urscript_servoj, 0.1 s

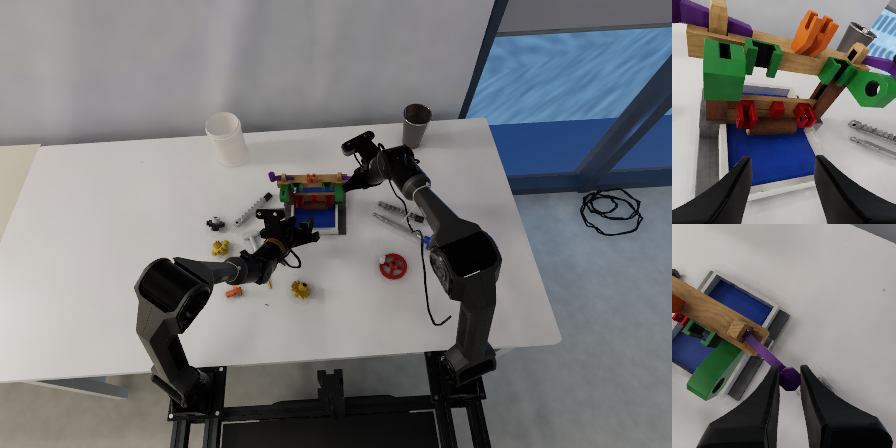R joints 21 111 -92 7 46 -14, 467 -120 165, 46 23 -86, 48 -88 3, 16. L joints -36 107 -42 -10 -34 -17, 389 47 89, 78 -42 -46, -30 -90 32, 50. Camera -124 -39 979, 49 0 -87, -5 -100 -3
servoj([0.3729, 1.9453, -1.6100, 0.1222, 0.8012, -0.2449]) # right
rq_move(215) # right
servoj([-0.6282, 1.8609, -0.7357, -0.1738, -0.5917, -0.2997]) # left
rq_move(127) # left

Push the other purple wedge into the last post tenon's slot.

servoj([0.3691, 1.9490, -1.6172, 0.1575, 0.8056, -0.2885]) # right
rq_move(255) # right
